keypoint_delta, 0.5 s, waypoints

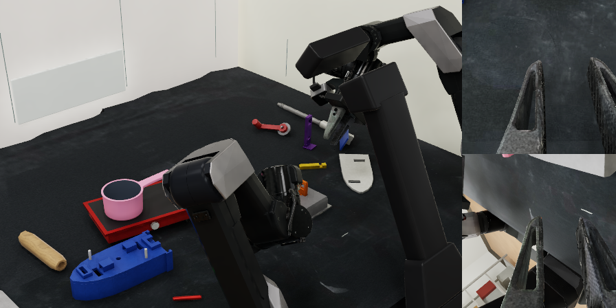R 218 695 1321, -48 69 -55, 62 70 35, 24. L 14 769 1043, -50 64 59, 72 -8 69, 30. Camera 843, 0 49 87, 100 0 0

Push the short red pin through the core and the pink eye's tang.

R500500500497497498503503501 L500489503424514413475509393
